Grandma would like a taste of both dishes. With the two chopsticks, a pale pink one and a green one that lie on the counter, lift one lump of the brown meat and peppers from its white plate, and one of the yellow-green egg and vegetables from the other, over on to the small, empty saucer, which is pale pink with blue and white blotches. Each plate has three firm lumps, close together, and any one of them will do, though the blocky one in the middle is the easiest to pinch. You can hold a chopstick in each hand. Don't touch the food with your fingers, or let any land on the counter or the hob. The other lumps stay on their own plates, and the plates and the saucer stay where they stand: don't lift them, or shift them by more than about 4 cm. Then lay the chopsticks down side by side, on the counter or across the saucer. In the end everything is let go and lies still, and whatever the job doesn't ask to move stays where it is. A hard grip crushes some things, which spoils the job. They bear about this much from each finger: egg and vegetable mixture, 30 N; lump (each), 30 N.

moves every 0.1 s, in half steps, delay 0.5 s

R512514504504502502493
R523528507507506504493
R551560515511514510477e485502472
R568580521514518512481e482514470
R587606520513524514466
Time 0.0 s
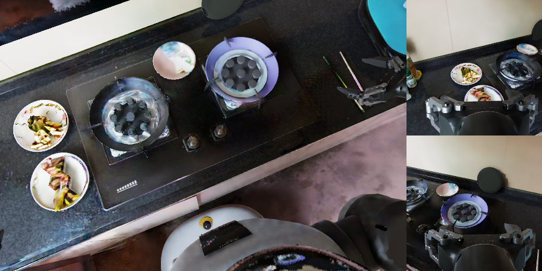C574 R588671340442560554569501573103e644633211 L382670251502558581600498500102e440635122

R589608523519524516476
R592614522518524518460
R594614523518526518460
R588614525517524515466
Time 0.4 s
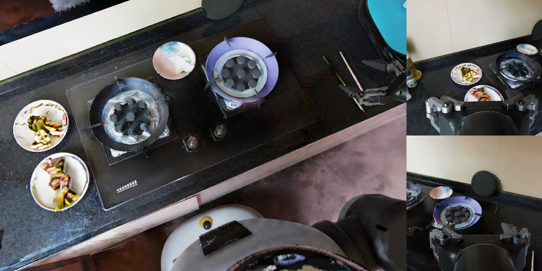C574 R593677343442553562572498569088e642635208 L382670251502558581600498500102e440635122

R581618521517522515482
R554608514511514510493
R531604505503508504500
R512570504
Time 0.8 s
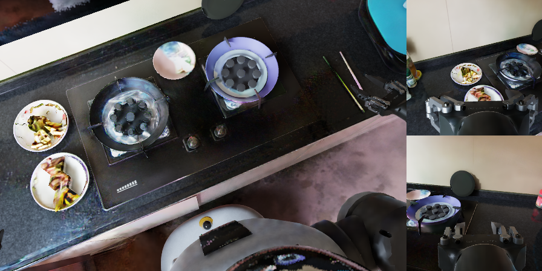C574 R612700349449535579583498555036e637648206 L382670251502558581600498500102e440635122

R504550500
R503522499
R501510498
hold
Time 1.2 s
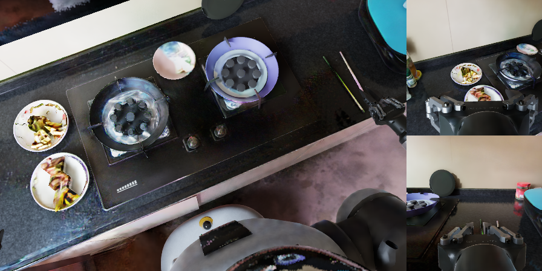C574 R623720352455524586589500547019e632661211 L382670251502558581600498500102e440635122

hold
R502514505
R501528512
R503540517
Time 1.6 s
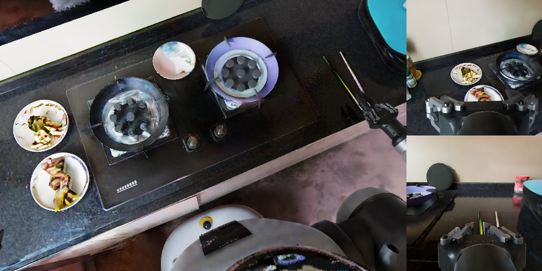C574 R624726352455525586589500546019e631666214 L382670251502558581600498500102e440635122

R502546521500498500500
R502540514
R503532508
R502526501
R502522501
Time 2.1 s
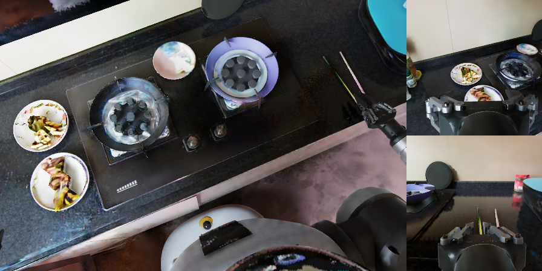C574 R624731354455525586589500546019e631668216 L382670251502558581600498500102e440635122

R500514500
R500506500
hold
hold
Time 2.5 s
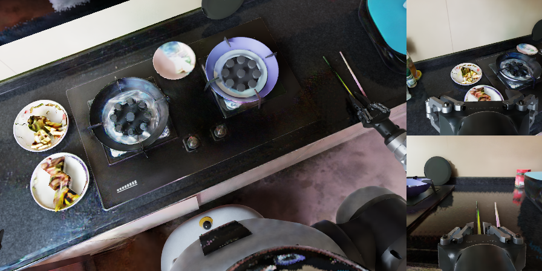C574 R624737356455524586588500547019e630671221 L382670251502558581600498500102e440635122

R501504498
R501506498
R500504500
R498504499
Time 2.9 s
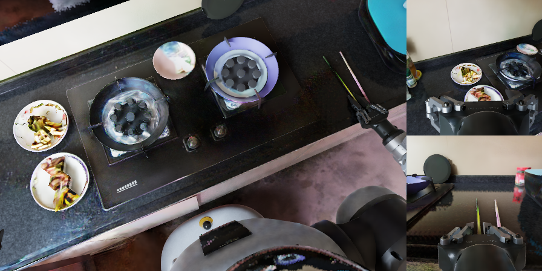C574 R624738356455525586588500547019e629672222 L382670251502558581600498500102e440635122

R499504497
R499504497
R499504497
R499504497
R499504497
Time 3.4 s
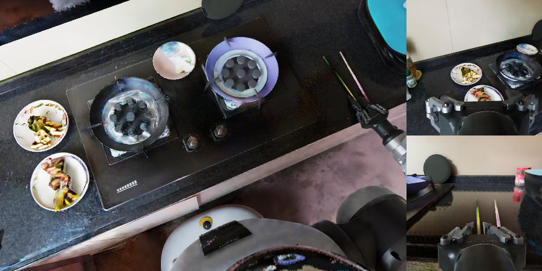C574 R624739356455524586588500547019e629673222 L382670251502558581600498500102e440635122

hold
hold
hold
R500502500499500502482
R500502500499500502482
R503502499498500499489
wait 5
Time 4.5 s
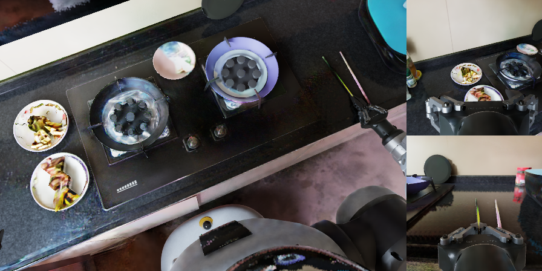C574 R624739356455524586588500547003e629673222 L382670251502558581600498500102e440635122

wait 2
R501484498 L513504509501506498500
R501468498 L527508518504512497500
R497424501 L558518536507522495490e471466503
R492386507 L580526550508530493490e457462509
R453378496506484501499 L601538561507540490484
R413390480506470501499 L613536569510546489490
R388420469504460500499 L614536572510546489485
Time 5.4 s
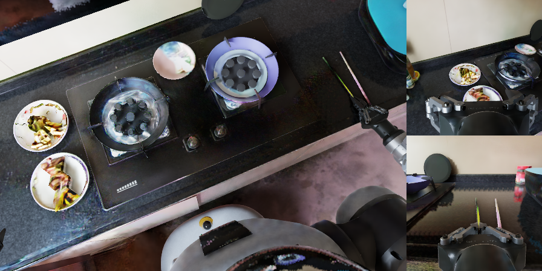C574 R624738355455526585588501547003e630671221 L384670252504557582600497497102e438634123

R375442463504458500499 L614536572512546490489
R370458460504456502499 L615536570512546490484
R367464457504454502499 L611538568510544489489
R370464460504456500499 L608538569510544489485
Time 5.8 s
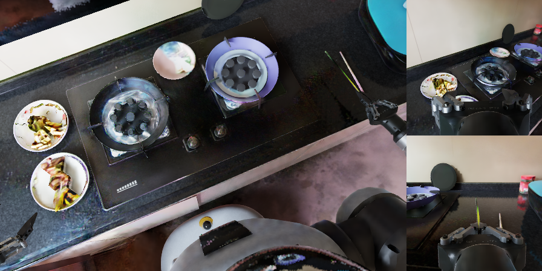C574 R617720352447526581584501555003e634662215 L404676265531550581595492469085e426630128

R368464459504456500499 L608540569510544489490
R365464456504454502499 L608542569509544491485
R367462457504454502499 L606544565508546493489
R367462457504456502499 L604546565508546493470
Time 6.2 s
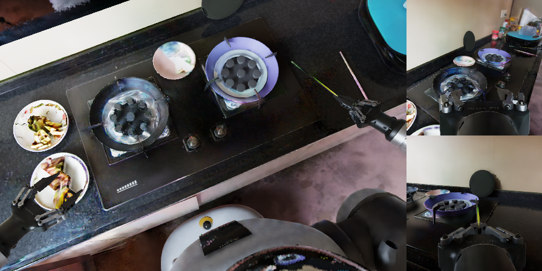C574 R592713343425526561563501577003e638657217 L428683280559540570579491439068e404628145

R367462457504456502499 L603552566508544493475
R370464456504456502499 L599548566508542493483
R373464458504456502499 L594542566511540492500
R391468462504462502499 L575534559510532494500e543560635
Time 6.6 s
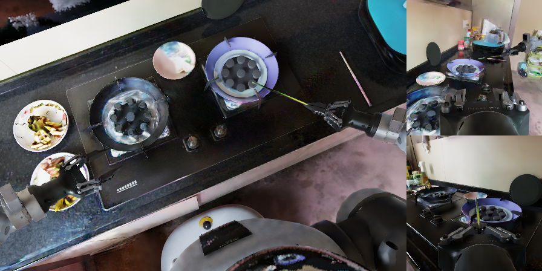C574 R567709333410526536537501593003e642655225 L452688295582529549553492416051e383617183

R408470469504468502499 L559530551508526497500
R437476479503478504499 L536520539505516498500
R457478487503484504499 L526512529504512497500
R478486495502492501499 L507508513
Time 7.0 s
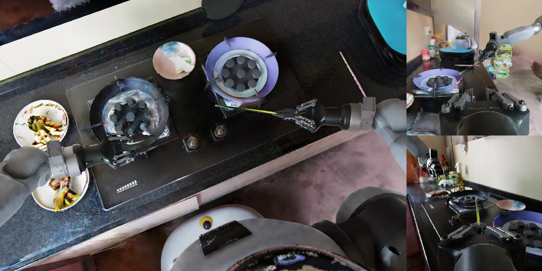C574 R546705326404527512512502599003e644655237 L472696306594521526527495404026e381613225

R490488502 L502504505
R495490502
R496488500
R495488502
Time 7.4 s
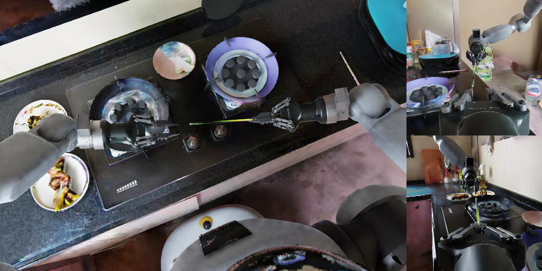C574 R530702320404526493493501600003e645656250 L484700314598517510510499401026e389622246

R496490503
R499492502
R500496500
Re496508495
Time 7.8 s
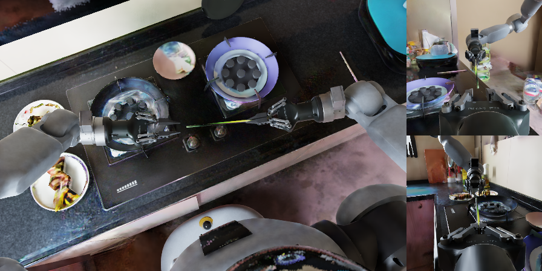C574 R529702319404526491491501600003e644656252 L484701315598517508509500400026e390623248

hold
hold
hold
hold
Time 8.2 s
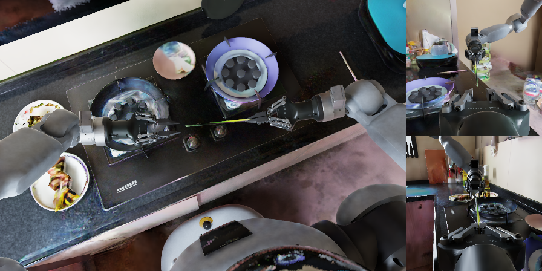C574 R528701319404526491491500600003e644656253 L484701315598517508509500400026e390623248

L521500504500498500500
L540502505
L567500501
L581498504500500500500
